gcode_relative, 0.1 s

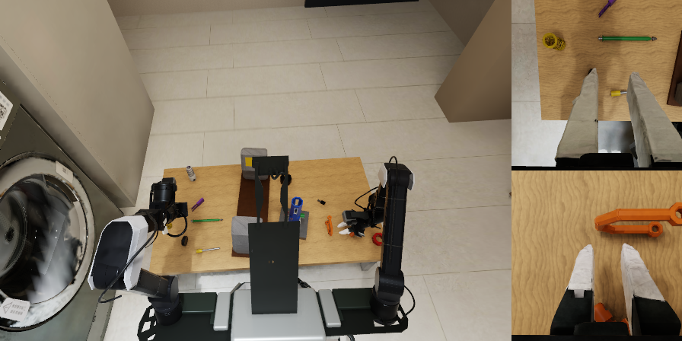R 257 -290 322, -1 70 -71, 100 3 1, 21. L 270 327 547, 58 1 -81, 3 -100 0, 25. Camera -189 39 1439, 56 1 -83, -3 -100 -3

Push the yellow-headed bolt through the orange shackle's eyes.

T1 G91 G1 X-2.3 Y6.9 Z-6.2 A0.3 B0.1 C-0.3 S21.7
T2 G91 G1 X0.0 Y0.0 Z0.0 A0.0 B0.0 C0.0 S24.4
